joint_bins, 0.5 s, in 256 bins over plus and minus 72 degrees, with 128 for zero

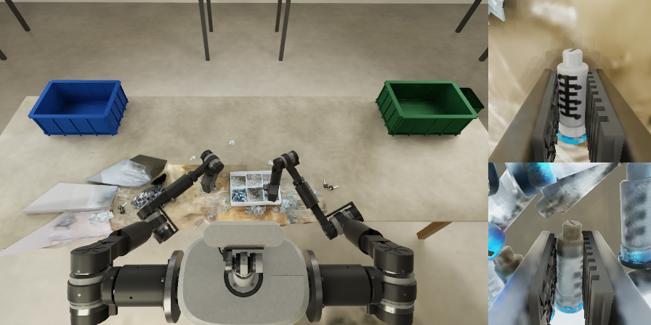R joints -54 89 60 -76 18 107 -47, 523 -157 17, 0 -1 -100, 98 -22 0, 11. L joints -125 -97 141 -72 -23 99 -123, 570 158 18, 0 0 -100, 95 -31 0, 12. Camera -146 1 1275, 57 -1 -82, 0 -100 1

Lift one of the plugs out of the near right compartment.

133 129 131 123 131 139 131 1 126 127 128 126 127 132 127 88
